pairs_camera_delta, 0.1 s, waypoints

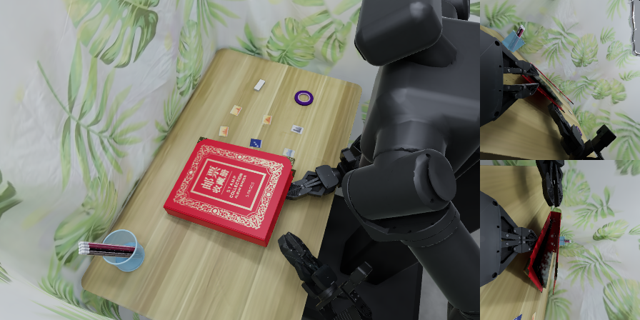R 137 98 1023, -93 33 -15, -36 -80 48, 0. L 123 210 903, -59 -71 38, 62 -10 78, 23. Camera 982, 0 -51 -86

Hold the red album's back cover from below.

R: position x=+0 y=+0 z=+1 | L: position x=-5 y=+2 z=-2 rotation rx=-3.3 ry=-2.5 rz=+3.6 grip=+9
